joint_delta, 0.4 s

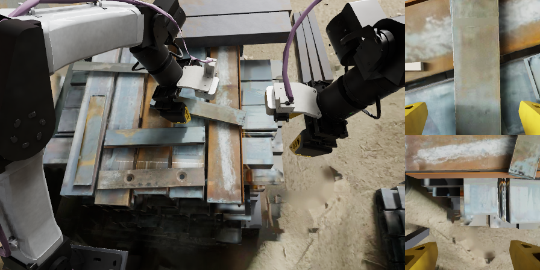R joints 17 96 71 -60 -24 -77, 278 -124 99, -6 41 -91, 100 9 -2, 61. L joints -18 123 89 -54 25 81, 369 86 25, -9 -41 -91, -98 18 1, 79. Camera 52 -2 554, 41 9 -91, 11 -99 -5

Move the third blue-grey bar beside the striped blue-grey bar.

R500500500500500500501 L500503497504497500501
